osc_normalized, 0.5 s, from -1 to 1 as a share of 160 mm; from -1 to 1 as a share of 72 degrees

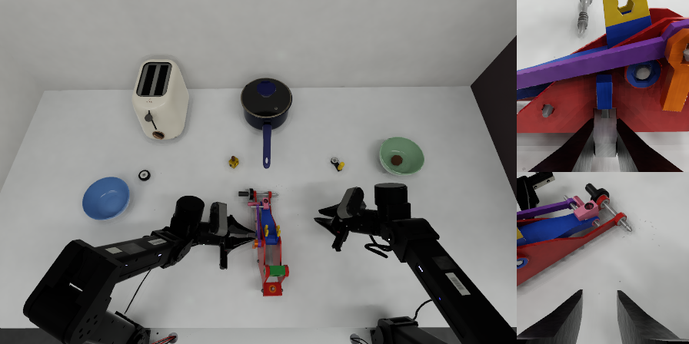R 283 -153 88, 31 75 -58, 82 -52 -24, 25. L 245 25 40, 3 -93 -36, -99 -6 9, 14. Camera 56 -1 805, 44 1 -90, 0 -100 -1

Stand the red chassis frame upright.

[0.000, 0.000, 0.000, 0.000, 0.000, 0.000, 0.41, -0.001, -0.001, -0.070, -0.004, -0.004, -0.001, 1.00]
